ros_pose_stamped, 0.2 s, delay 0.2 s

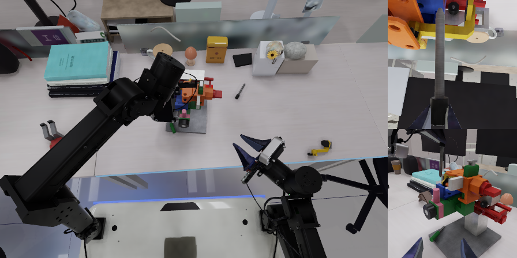R 219 -177 246, 70 71 1, 71 -70 -3, 34. L 390 24 324, 76 -11 -64, 8 99 -8, 14. Camera 32 -29 793, 39 -3 -92, -4 -100 1
right_pose: {position: {x: 0.2190, y: -0.1769, z: 0.2459}, orientation: {x: -0.655, y: -0.262, z: -0.651, w: 0.282}}
right_gripper: {position: 0.0340}
left_pose: {position: {x: 0.3899, y: 0.0240, z: 0.3242}, orientation: {x: 0.018, y: 0.905, z: -0.052, w: 0.422}}
left_gripper: {position: 0.0136}

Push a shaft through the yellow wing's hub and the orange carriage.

right_pose: {position: {x: 0.2190, y: -0.1771, z: 0.2461}, orientation: {x: -0.655, y: -0.261, z: -0.651, w: 0.282}}
right_gripper: {position: 0.0347}
left_pose: {position: {x: 0.4097, y: -0.0154, z: 0.3552}, orientation: {x: 0.041, y: 0.872, z: -0.017, w: 0.487}}
left_gripper: {position: 0.0000}
